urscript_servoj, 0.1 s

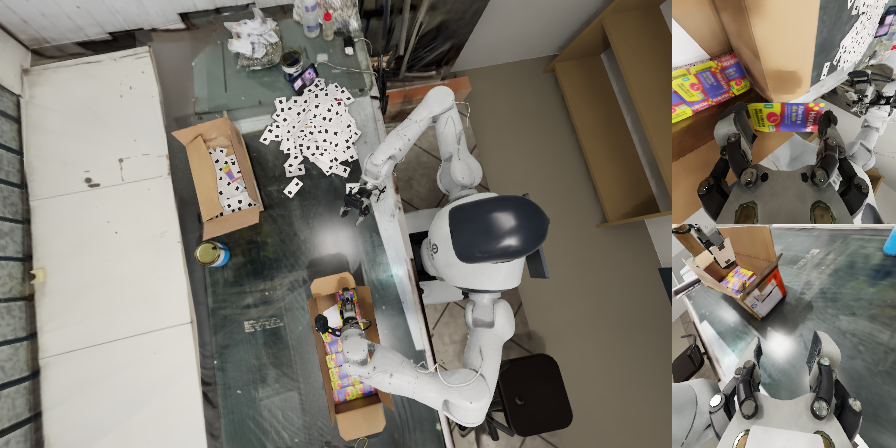R joints 24 1 -28 -130 5 -10 16, 393 -159 206, 54 76 -37, 72 -64 -26, 66. L joints 125 55 -116 -91 -87 -3 -54, 446 141 228, 2 -63 -77, -1 -78 63, 91. Camera 475 48 1388, -2 -17 -99, -99 12 0
servoj([0.4130, 0.0095, -0.4960, -2.2617, 0.0799, -0.1710, 0.2873]) # right
rq_move(116) # right
servoj([2.1806, 0.9600, -2.0193, -1.5804, -1.5165, -0.0484, -0.9476]) # left
rq_move(63) # left

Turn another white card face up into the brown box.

servoj([0.4440, 0.1106, -0.4498, -2.3429, 0.1438, 0.0215, 0.5324]) # right
rq_move(115) # right
servoj([2.1229, 1.0246, -1.9787, -1.6430, -1.3956, 0.1255, -0.8664]) # left
rq_move(107) # left
